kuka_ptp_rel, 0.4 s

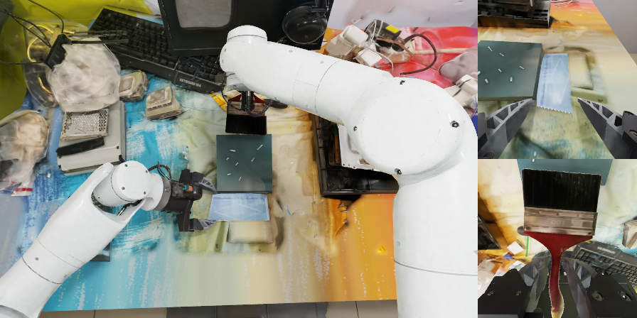R joints -165 87 135 -61 -8 -23 42, 616 -28 140, 44 -4 -90, 5 100 -2, 26. L joints 74 -38 -52 -109 -6 26 -62, 315 75 34, -1 -64 -77, -100 0 0, 78. Camera 129 10 804, 38 -1 -93, -3 -100 0

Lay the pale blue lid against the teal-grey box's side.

R: GRIP(0.0)
L: PTP_REL {A1 -1.42, A2 1.47, A3 -1.88, A4 -3.41, A5 -1.83, A6 3.39, A7 -1.84}
L: GRIP(78.8)
